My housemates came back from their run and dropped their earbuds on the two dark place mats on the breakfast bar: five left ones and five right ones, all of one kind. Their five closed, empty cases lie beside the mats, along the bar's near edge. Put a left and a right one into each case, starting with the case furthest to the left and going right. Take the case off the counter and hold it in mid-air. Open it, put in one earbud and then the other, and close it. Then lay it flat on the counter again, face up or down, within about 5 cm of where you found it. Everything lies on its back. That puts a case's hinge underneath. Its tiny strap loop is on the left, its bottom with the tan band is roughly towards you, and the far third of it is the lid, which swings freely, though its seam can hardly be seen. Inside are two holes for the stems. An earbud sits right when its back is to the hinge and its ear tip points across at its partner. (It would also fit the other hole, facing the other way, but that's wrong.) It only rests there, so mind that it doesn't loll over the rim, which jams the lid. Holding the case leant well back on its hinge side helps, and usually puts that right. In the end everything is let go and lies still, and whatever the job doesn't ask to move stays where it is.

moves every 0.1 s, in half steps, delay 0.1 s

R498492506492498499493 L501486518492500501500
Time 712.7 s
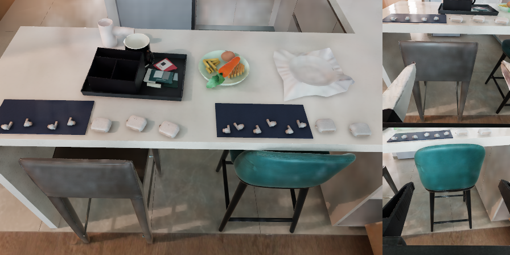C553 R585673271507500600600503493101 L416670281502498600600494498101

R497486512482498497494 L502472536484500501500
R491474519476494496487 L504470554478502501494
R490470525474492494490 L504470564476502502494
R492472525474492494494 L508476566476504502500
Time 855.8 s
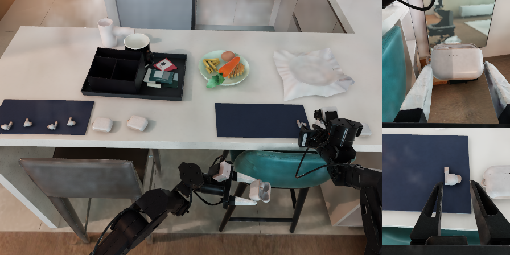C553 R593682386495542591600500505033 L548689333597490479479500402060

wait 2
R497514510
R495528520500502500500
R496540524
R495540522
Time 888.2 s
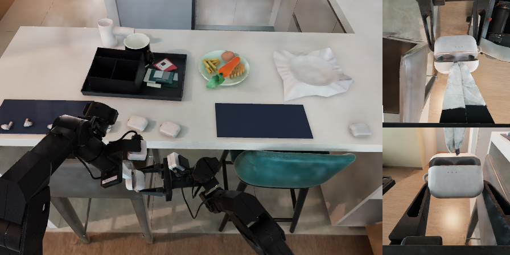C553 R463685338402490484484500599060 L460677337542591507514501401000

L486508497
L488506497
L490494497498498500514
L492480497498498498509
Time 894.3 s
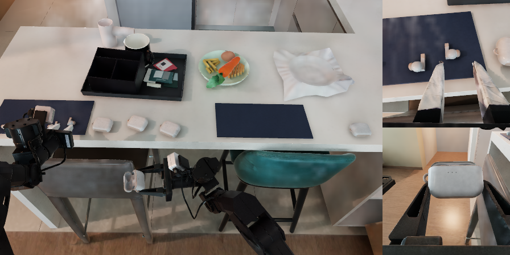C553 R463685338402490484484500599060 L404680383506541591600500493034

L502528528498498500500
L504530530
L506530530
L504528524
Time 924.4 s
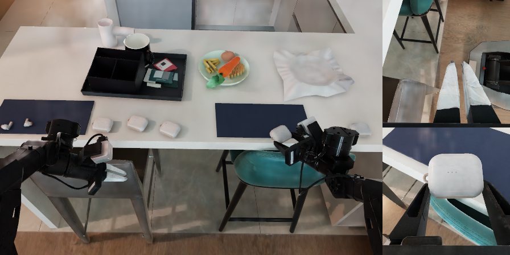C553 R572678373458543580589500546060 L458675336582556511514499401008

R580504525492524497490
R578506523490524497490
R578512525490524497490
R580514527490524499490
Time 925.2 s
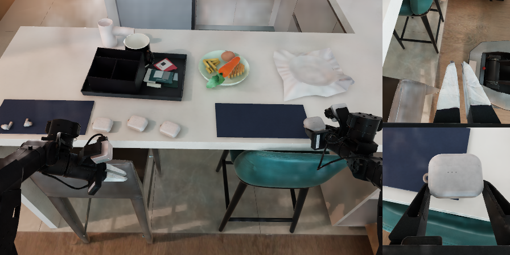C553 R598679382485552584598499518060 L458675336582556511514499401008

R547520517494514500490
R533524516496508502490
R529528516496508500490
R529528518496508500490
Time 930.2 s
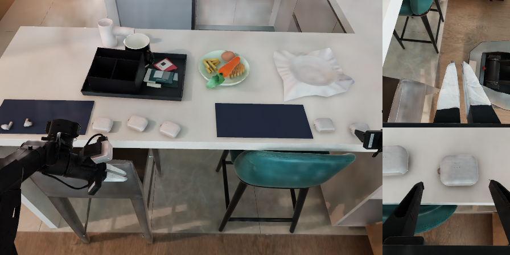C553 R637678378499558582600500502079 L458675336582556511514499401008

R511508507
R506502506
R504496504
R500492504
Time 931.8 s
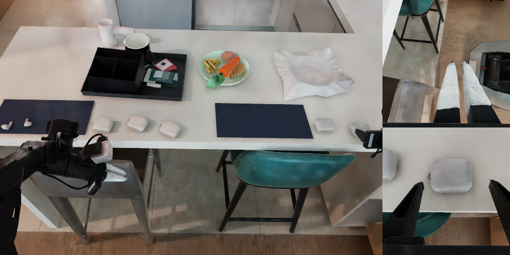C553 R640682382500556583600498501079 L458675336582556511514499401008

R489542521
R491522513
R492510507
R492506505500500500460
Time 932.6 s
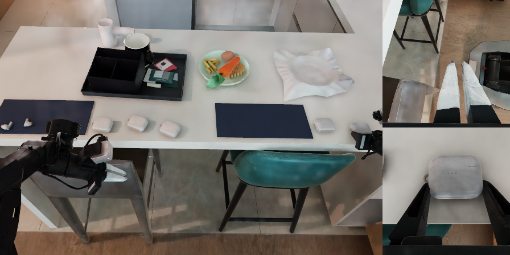C553 R639689385500557583600499501060 L458675336582556511514499401008

R494506502500500500460
R494498500
R496490500
R495468492
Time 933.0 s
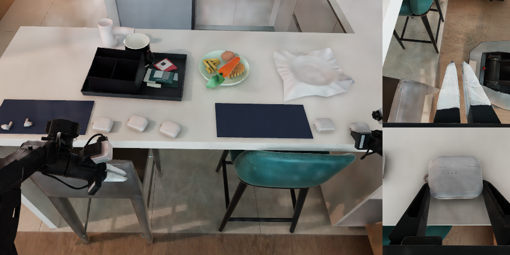C553 R639689386500556583600499501060 L458675336582556511514499401008

R493448486
R495458490
R500464500
R500480502
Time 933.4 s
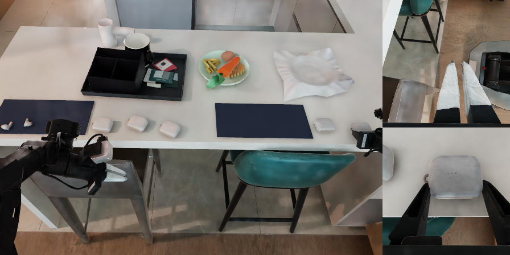C553 R638685384499558581600500501060 L458675336582556511514499401008

R500490500
R500490500
R500490500
R500490500
R500494500
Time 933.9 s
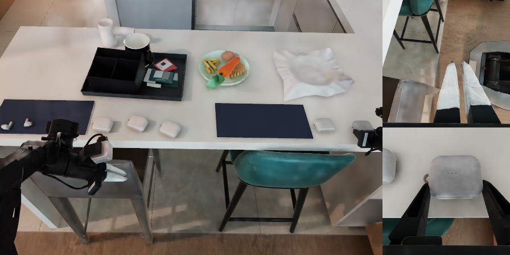C553 R638684384500558582600500501060 L458675336582556511514499401008

hold
hold
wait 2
R477490488502494500490 L500500500500500502500
R456480475506486502490 L500500500500500506500
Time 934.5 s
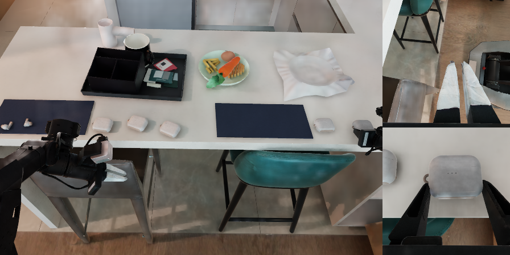C553 R637684383499557582600500501060 L458675336582557511515499401008

R436478470508482501490 L500500500499500508500
R430480473508482499490 L500498500498502506500
R430488477506482500490 L502500500500502506500
R430492479508482499490 L502502502500502506500
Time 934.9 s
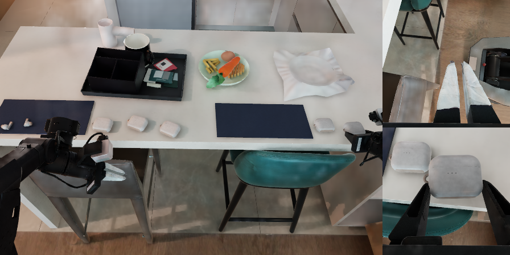C553 R626680379490553584599500512060 L457675336579560512515500401008

R428494479508482501490 L502502500499504508500
R430496479506484502490 L502502500499504508500
R431496481508482501490 L504504500498502506500
R427496481508482501490 L504504500498502506500
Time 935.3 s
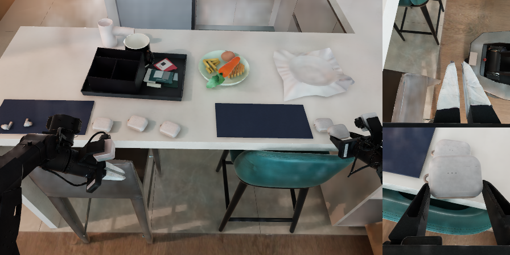C553 R612679375479548585597500524060 L457675337576564511514500401008

R433500481506484502490 L504504500498502506500
R429500481506482502490 L502502500498502506500
R427500481508482503490 L502504500499502508500
R431500483506482504490 L502504500499504508500
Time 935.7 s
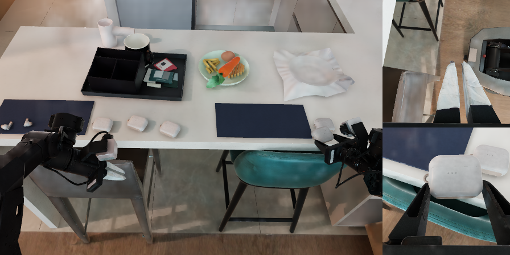C553 R598679372468544584594500535060 L457675337574567510513500401008

R429502483506482504490 L504502500500504506500
R429500483508482503490 L502502500498502506500
R429502483506482504490 L502504500499502508500
R429504483504484504490 L504504502499502508500
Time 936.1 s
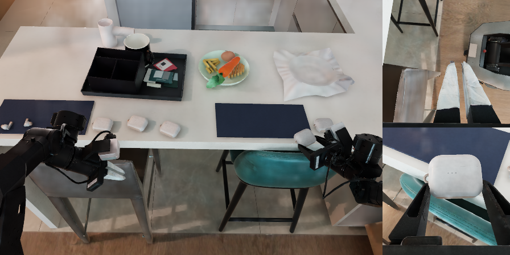C553 R584679369457538582588500547060 L456675337570571509512500401008

R427504483506482504490 L504504500498504506500
R429504483506482504490 L502502500498504506500
R431506483504482504490 L502504500499502508500
R429504483504482506490 L502504500501502508500
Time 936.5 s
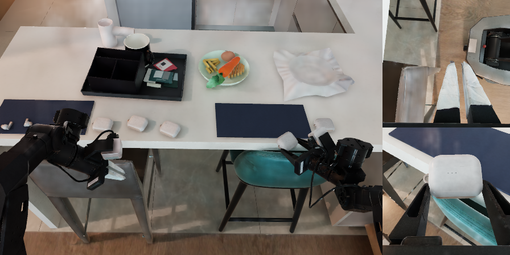C553 R571679366447534578582499557060 L456675337567574507510500401008

R431504485506484506490 L504502500500502506500
R429508485504482504490 L502502500498502506500
R427510483504482506490 L502504500499502508500
R431510485504482506490 L504504500498502506500
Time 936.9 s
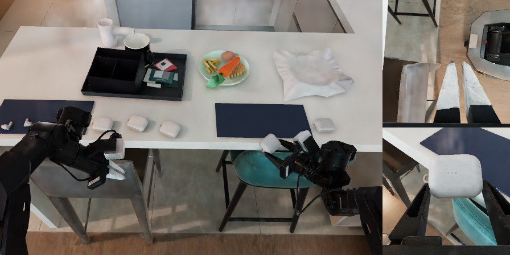C553 R557677363437527573575498566060 L456676337564577507510501400008

R429516483502482504490 L504504500498504506500
R427516485502482506490 L502504500499504508500
R429514485502482506490 L502504500499502508500
R431516485502482506490 L504502500498502506500
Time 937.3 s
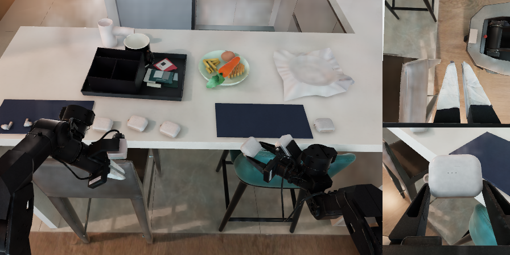C553 R543678360427522565567498575060 L456676337560580506508501400008

R429514483502482506490 L502502500498502506500
R431516483502482504490 L502504500498502506500
R429516483500482504490 L502504500499502508500
R429514485500482506490 L504504500499504508500
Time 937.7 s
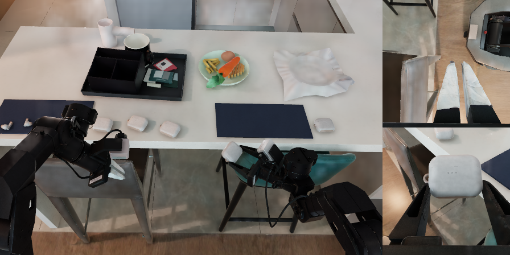C553 R529679356419518556557499582060 L456676337556582505508501400008

R431510487505482508490 L504502500500504506500
R431512487504482506490 L502504500500502506500
R427516487502482506490 L502504500499502508500
R429512487500484506490 L502502500499502508500
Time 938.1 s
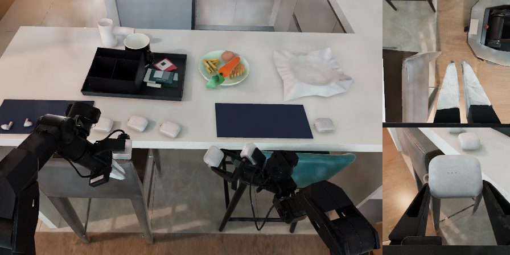C553 R514680353412511545546499589060 L456676337552585504506501400008

R429514485502482506490 L504504500498502506500
R429514485503482508490 L502504500498502506500
R431514485503482508490 L502504500499502508500
R431518485502482506490 L504504500501504508492
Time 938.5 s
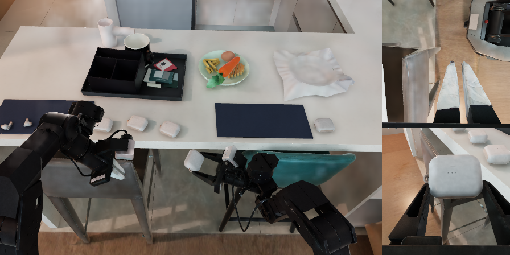C553 R500681349406506535535499594060 L456676337548588503505501400008

R429516485500482506490 L504504500498504506492
R431516485500484506490 L502502500498502506500
R429518483502482506490 L502504500499502508500
R429518483501482508490 L502504498499502508500
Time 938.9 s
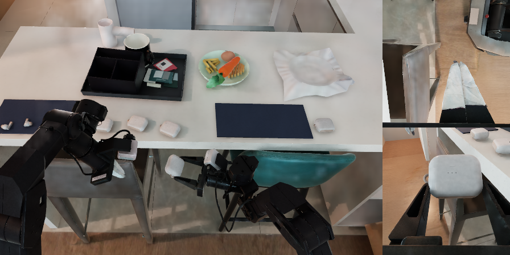C553 R488682347403502525525499597060 L456676337544590503504501400000

R433520484501482508490 L504504500500502506500
R431522483500482506490 L502504500
R433524484500484506490
R437522482500484506490
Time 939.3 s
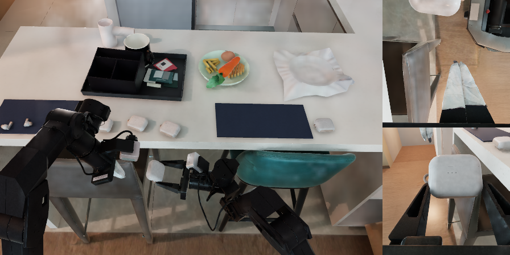C553 R475683343401496513513499599060 L456677337542591503503501400000

R459520489500490504490
R469520492500492502490
R472518494498492502490
R469518492498492502490
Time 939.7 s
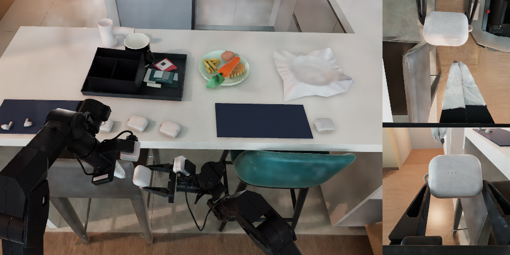C553 R467685341400493506506499600060 L456677337541591503503502400000

R473518492500492502490
R480518493498494502490
R484516497
R486514497500496500490
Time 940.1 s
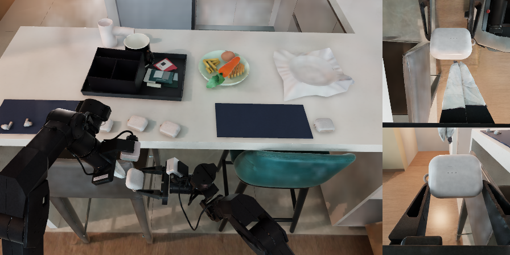C553 R462687339400491501501499600060 L456677337541591503503502400000

R486512495
R486512497500496502490
R488512497
R492512499
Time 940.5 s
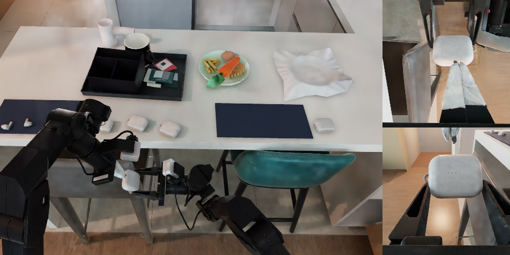C553 R459688339401490499499499600060 L456677337541591503503502400000

R498508500
R500506500
R500506502
R500506502
R500506502
R500504500
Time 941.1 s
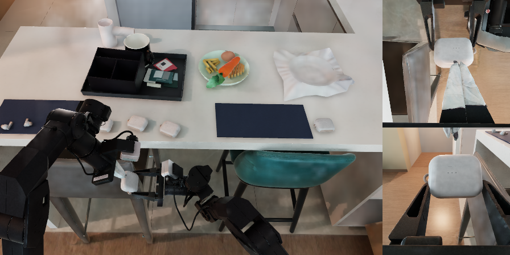C553 R458689338401490498498499600060 L456677337541591503503501400000

hold
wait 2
L508506501
L516512503498502498500
L516520501
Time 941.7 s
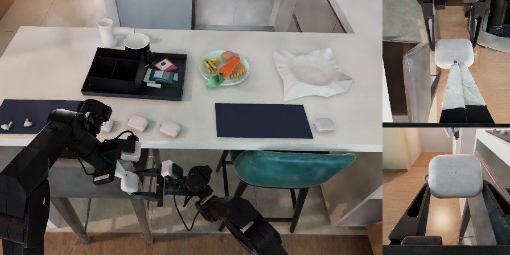C553 R458689338401490498498499600060 L457677337541591503503501400000

L512524501500500496500
L504518500
L498512498
L494502498
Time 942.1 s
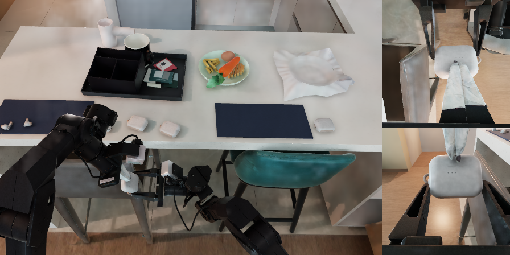C553 R458689338401490498498499600060 L459682338542591501503500400000

L494502498
L492498499
L488496499
L482496499
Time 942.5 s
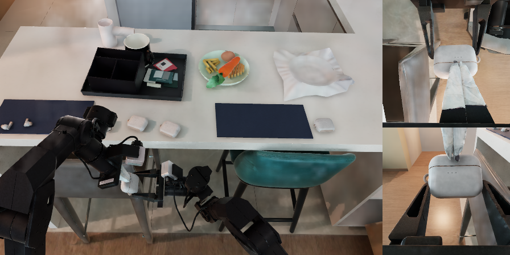C553 R458690338400490498498500600060 L458683338542591502502501400000

L482498499
L482500499
L482502499
L484504499
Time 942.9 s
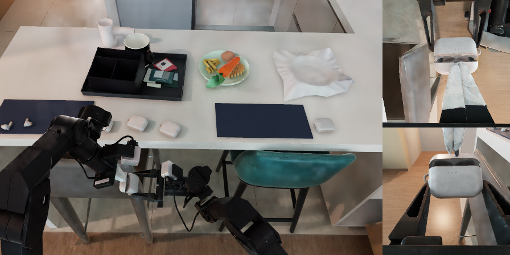C553 R458690338400490498498500600060 L455683338542591502502501400000

L484506499
L488504499
L488502499
L490490499500500498514
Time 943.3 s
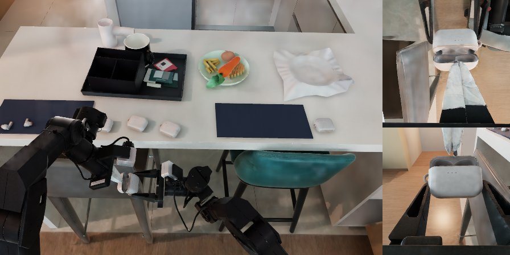C553 R458690338400490498498500600060 L453684338542591502502501400000

L490478499500500498509
L502458502500500498514
L512446505502500498508
L511462507504500498506
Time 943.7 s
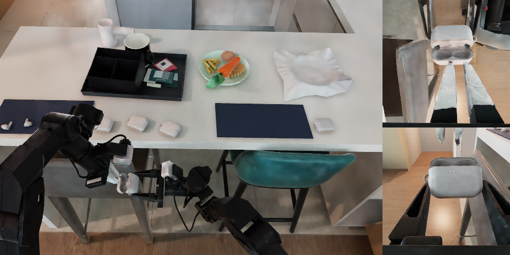C553 R458690338401490498498500600060 L452679337542591501503499400014

L506486504
hold
hold
hold
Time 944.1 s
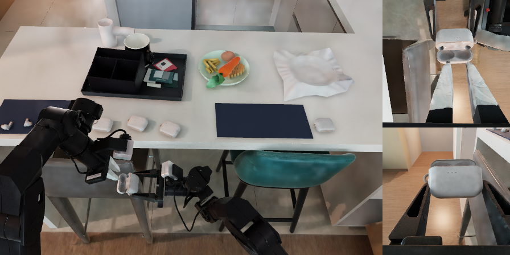C553 R458690338401490498498499600060 L452676338542591502503501400017

hold
L486490507500498498500
L473482514500494498500
L454480527501480492500
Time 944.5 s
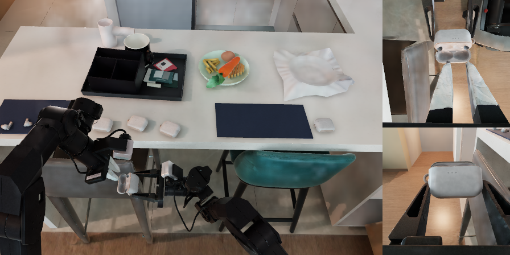C553 R458690338401490498498499600060 L452675338543590501503500400017

L440482532503468486500
L430488533505464486507
L430490529505466486507
L432492529505466486507
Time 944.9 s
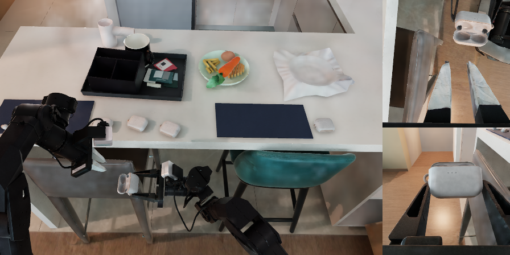C553 R458690338401490498498499600060 L440673344550585513525500403023

L432496529505464488500
L432498527507464487505
L432496527507466487500
L430498527509466487500
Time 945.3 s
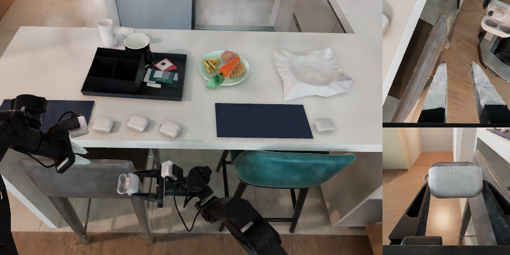C553 R458690338401490498498499600060 L429673350553581527545500411029

L430500529509466487500
L432502525509466489505
L432500527511464489505
L432500527511466491500
